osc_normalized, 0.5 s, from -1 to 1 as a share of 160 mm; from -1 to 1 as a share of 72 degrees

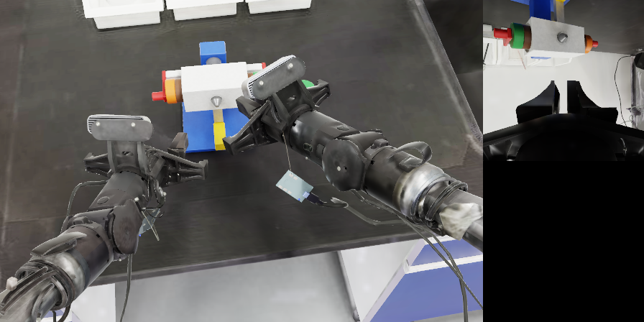R 484 -26 214, 79 44 -43, -48 88 3, 7. L 459 107 177, 84 -30 -45, 27 95 -13, 48. Camera 13 50 819, 52 -7 -85, -14 -99 0

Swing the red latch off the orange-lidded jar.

[0.088, 0.028, 0.108, -0.027, -0.010, 0.017, 0.86, 0.056, -0.364, -0.399, 0.057, -0.070, 0.104, -0.09]
